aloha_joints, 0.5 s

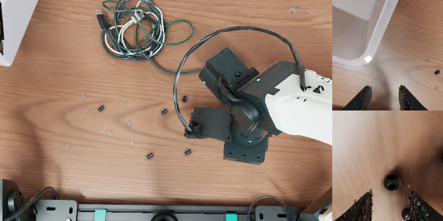R joints 40 83 35 -43 0 -43, 149 -134 32, -1 0 -100, 99 -12 -1, 34. L joints 8 87 74 -74 1 -4, 268 290 174, 6 0 -100, 21 -98 1, 28. Camera -8 -9 685, 32 2 -95, 3 -100 -1
[0.137, 1.517, 1.284, -1.289, 0.018, -0.069, 0.31, 0.693, 1.454, 0.612, -0.745, 0.008, -0.753, 0.37]

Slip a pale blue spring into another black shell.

[-0.267, 1.597, 0.977, -0.959, 0.020, -0.875, 0.31, 0.693, 1.454, 0.612, -0.745, 0.008, -0.753, 0.38]
